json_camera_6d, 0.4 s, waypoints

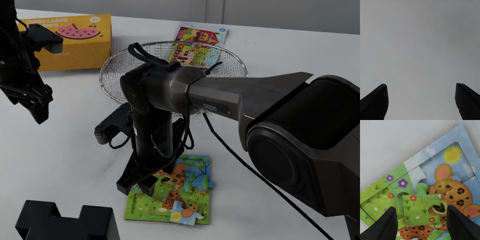R -41 102 698, 0 68 74, 59 -60 54, 50. L -273 -26 720, 0 68 73, 76 48 -44, 69. Camera 616, 0 -67 -74
{"right": {"position": [-0.041, 0.102, 0.698], "rotation": [-0.809, -0.433, 0.399, 0.588, -0.597, 0.545], "gripper": 0.050}, "left": {"position": [-0.273, -0.026, 0.720], "rotation": [0.651, -0.559, 0.514, 0.759, 0.476, -0.443], "gripper": 0.069}}

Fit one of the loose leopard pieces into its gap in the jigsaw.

{"right": {"position": [-0.044, 0.108, 0.708], "rotation": [-0.809, -0.436, 0.394, 0.588, -0.597, 0.546], "gripper": 0.049}, "left": {"position": [-0.273, -0.026, 0.720], "rotation": [0.651, -0.559, 0.514, 0.759, 0.476, -0.443], "gripper": 0.070}}
